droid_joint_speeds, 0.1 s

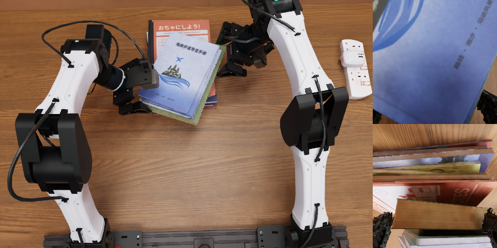R joints 10 140 137 -81 -34 103, 478 -73 141, 2 56 -83, -100 2 -2, 90. L joints -3 117 92 -65 37 85, 386 132 114, -2 -60 -80, -100 -2 5, 90. Camera 32 35 897, 32 -1 -95, -3 -100 0

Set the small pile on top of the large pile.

[0.07, 0.26, 0.24, -0.04, 0.03, 0.03, 0.00, 0.07, 0.16, -0.01, 0.02, -0.07, 0.07, 0.00]
